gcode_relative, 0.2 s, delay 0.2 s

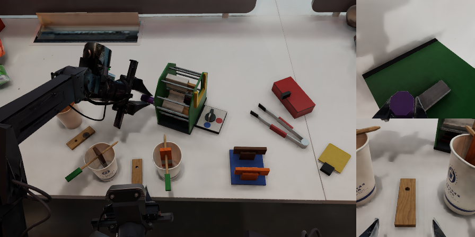R 259 140 45, 94 9 -34, 9 -100 0, 45. L 504 129 84, 37 -58 -72, 74 -28 61, 18. Camera 8 8 711, 57 5 -82, 4 -100 -4

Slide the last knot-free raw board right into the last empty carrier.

T1 G91 G1 X5.6 Y0.2 Z-5.0 A0.0 B0.0 C0.0 S46.1
T2 G91 G1 X0.0 Y0.0 Z0.0 A0.0 B0.0 C0.0 S5.2
